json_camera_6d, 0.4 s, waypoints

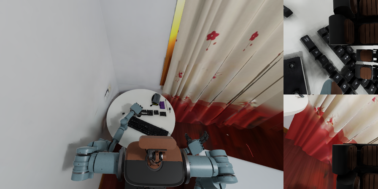R 473 381 1036, 0 -21 98, -100 1 0, 144, tips -79 -43 124, -125 -203 92, -100 -217 87, -14 -82 62, 6 -92 53. L -45 207 1307, -29 58 76, 24 -72 65, 40, tips -73 77 105, -77 126 112, -54 139 112, -12 82 61, 8 92 54. Camera 1176, 1 -64 -77
{"right": {"position": [0.473, 0.381, 1.036], "rotation": [0.014, 0.978, 0.207, -1.000, 0.014, 0.002], "gripper": 0.144, "thumb": [-0.079, -0.043, 0.124], "index": [-0.125, -0.203, 0.092], "middle": [-0.100, -0.217, 0.087], "ring": [-0.014, -0.082, 0.062], "little": [0.006, -0.092, 0.053]}, "left": {"position": [-0.045, 0.207, 1.307], "rotation": [-0.927, -0.368, -0.073, 0.236, -0.723, 0.650], "gripper": 0.040, "thumb": [-0.073, 0.077, 0.105], "index": [-0.077, 0.126, 0.112], "middle": [-0.054, 0.139, 0.112], "ring": [-0.012, 0.082, 0.061], "little": [0.008, 0.092, 0.054]}}

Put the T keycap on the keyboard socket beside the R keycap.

{"right": {"position": [0.473, 0.381, 1.036], "rotation": [0.014, 0.978, 0.207, -1.000, 0.014, 0.001], "gripper": 0.144, "thumb": [-0.079, -0.043, 0.124], "index": [-0.126, -0.204, 0.092], "middle": [-0.101, -0.217, 0.086], "ring": [-0.014, -0.082, 0.062], "little": [0.006, -0.092, 0.053]}, "left": {"position": [-0.049, 0.214, 1.313], "rotation": [-0.925, -0.373, -0.078, 0.236, -0.722, 0.650], "gripper": 0.039, "thumb": [-0.073, 0.077, 0.105], "index": [-0.077, 0.127, 0.112], "middle": [-0.054, 0.139, 0.112], "ring": [-0.012, 0.082, 0.061], "little": [0.008, 0.092, 0.054]}}
